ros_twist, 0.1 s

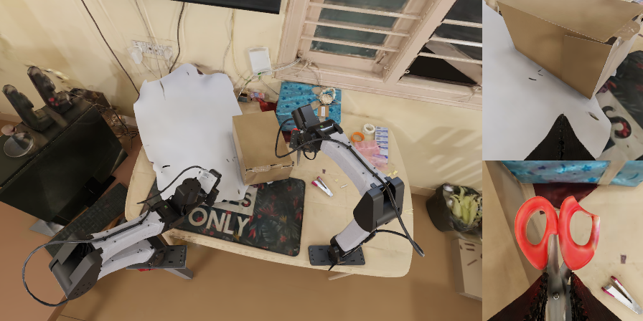R 377 -206 183, 46 -7 -89, -20 -98 -3, 22. L 241 109 131, 69 -56 -46, -63 -77 -1, 0. Camera -152 44 977, 50 -2 -87, -1 -100 2

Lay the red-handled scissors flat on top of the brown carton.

right_twist: {linear: {x: 0.077, y: 0.239, z: -0.007}, angular: {x: -0.04, y: -0.06, z: 0.63}}
right_gripper: {position: 0.016}
left_twist: {linear: {x: 0.000, y: 0.000, z: 0.000}, angular: {x: 0.00, y: 0.00, z: 0.00}}
left_gripper: {position: 0.000}
